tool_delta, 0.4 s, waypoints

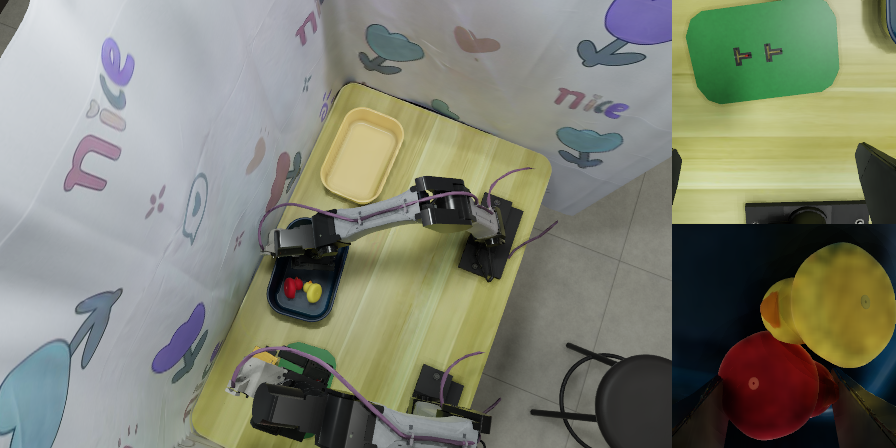R -34 1322 238, -20 98 -1, 3 2 100, 49. L -78 1035 -66, -46 87 18, 38 1 92, 87. Camera 1348, 0 97 23, 100 0 0

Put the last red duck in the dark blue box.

R494500504498498500484 L500500500
